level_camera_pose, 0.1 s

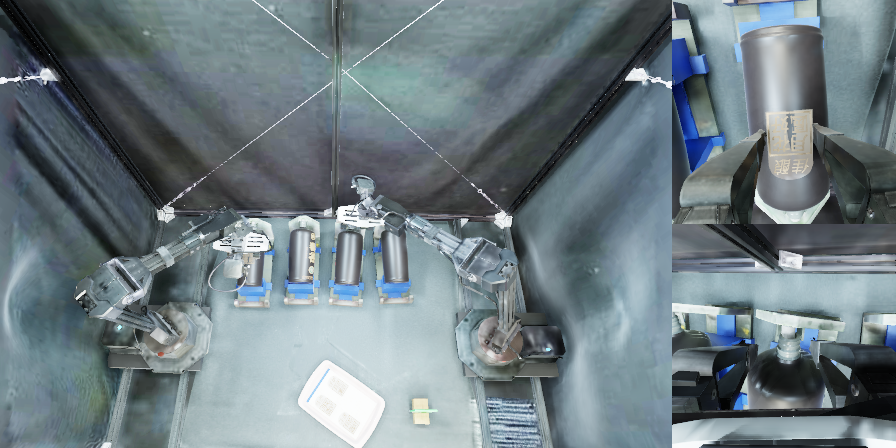R 57 1134 558, -30 93 20, 95 30 5, 48. L -250 1115 448, -2 100 -8, -100 -2 3, 35. Camera 1260, 1 89 45, 100 -1 0
R514784389470593520595530505048 L438779362498600492400498503035

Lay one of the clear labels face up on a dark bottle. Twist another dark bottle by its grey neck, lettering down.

R516784390456588519590544506048 L437779362497600491400497503031
